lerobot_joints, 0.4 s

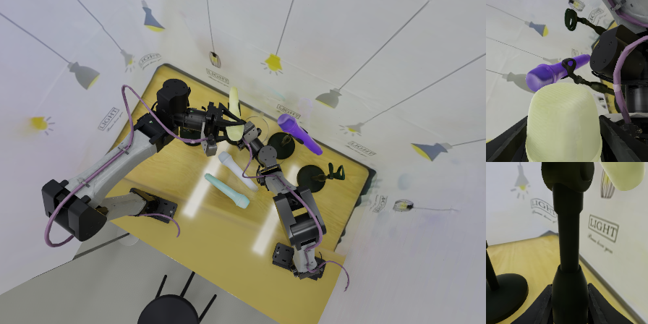R joints 40 132 62 70 -20 0, 399 98 123, 50 86 0, 86 -50 0, 24. L joints -14 88 63 -3 62 88, 344 69 279, 18 -96 -22, -49 11 -86, 51. Camera 205 -8 856, 9 4 -99, 35 -94 0
{"right_j1.pos": 39.8, "right_j2.pos": 132.0, "right_j3.pos": 61.7, "right_j4.pos": 70.5, "right_j5.pos": -20.0, "right_j6.pos": 0.1, "right_grip.pos": 27, "left_j1.pos": -14.5, "left_j2.pos": 88.0, "left_j3.pos": 62.6, "left_j4.pos": -2.9, "left_j5.pos": 62.0, "left_j6.pos": 87.8, "left_grip.pos": 57}

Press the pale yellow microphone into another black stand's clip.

{"right_j1.pos": 40.9, "right_j2.pos": 132.0, "right_j3.pos": 60.6, "right_j4.pos": 70.8, "right_j5.pos": -23.4, "right_j6.pos": -0.2, "right_grip.pos": 0, "left_j1.pos": -12.8, "left_j2.pos": 92.1, "left_j3.pos": 70.1, "left_j4.pos": -17.1, "left_j5.pos": 56.1, "left_j6.pos": 94.7, "left_grip.pos": 11}
